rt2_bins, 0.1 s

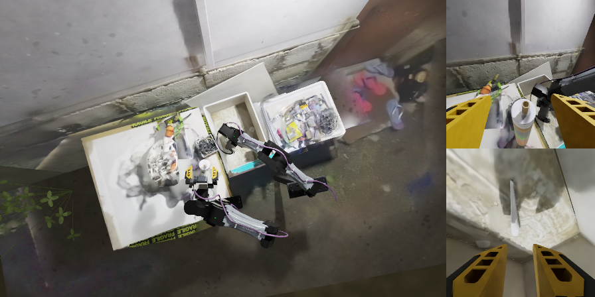R 376 77 -121, 26 -8 -96, 52 85 7, 33. L 215 278 258, 97 -22 -15, -22 -98 2, 87. Camera 227 183 1367, 5 -1 -100, -20 -98 0

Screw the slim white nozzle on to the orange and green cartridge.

0 128 128 128 128 129 128 167 128 128 128 128 128 128 20
